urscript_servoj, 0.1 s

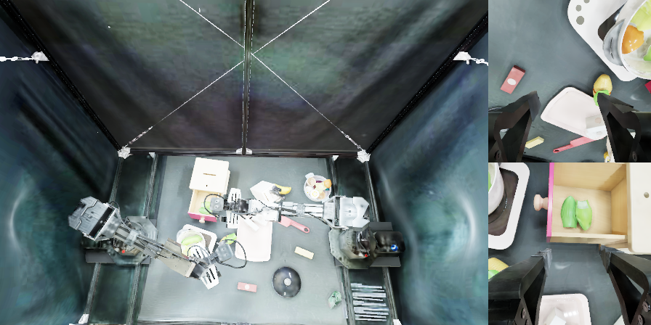R joints -10 21 0 -9 31 -2, 114 92 125, 18 59 -79, 98 -7 18, 52. L joints -24 -2 20 16 60 -60, -102 112 143, 14 -26 -95, 87 49 0, 61. Camera -203 10 1244, 43 -1 -90, 1 -100 1
servoj([-0.1823, 0.3602, 0.0022, -0.1649, 0.5342, -0.0313]) # right
rq_move(65) # right
servoj([-0.4128, -0.0385, 0.3546, 0.2872, 1.0508, -1.0543]) # left
rq_move(30) # left

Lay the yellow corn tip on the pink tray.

servoj([-0.1607, 0.2576, 0.2549, -0.2111, 0.2975, -0.0012]) # right
